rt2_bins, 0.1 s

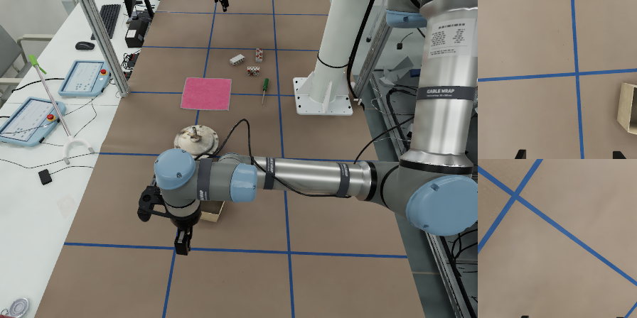R 526 -542 175, -6 -26 -96, 58 -80 18, 88. L 514 833 252, 4 3 -100, -9 -100 -4, 88. Camera 371 1118 1002, 2 -58 -81, -100 -3 0

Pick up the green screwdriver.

0 119 156 122 128 130 139 0 128 128 128 128 128 128 0
